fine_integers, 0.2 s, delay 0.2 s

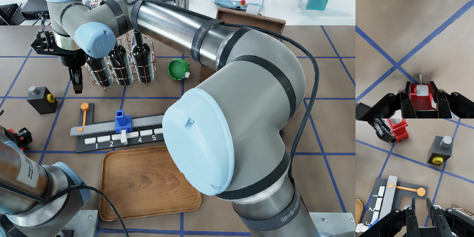R 485 351 142, -9 25 -96, 93 37 1, 26. L 297 540 29, 17 20 -97, -76 65 0, 44. Camera 4 6 702, 54 1 -84, 1 -100 -1
48473,35076,14187,-16360,-24148,-2328,2650,29708,53988,2938,-12192,26277,1587,4386

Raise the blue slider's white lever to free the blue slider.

39125,25970,14337,-24721,-16260,-4698,3600,29046,53220,7087,-12188,26271,1593,4386
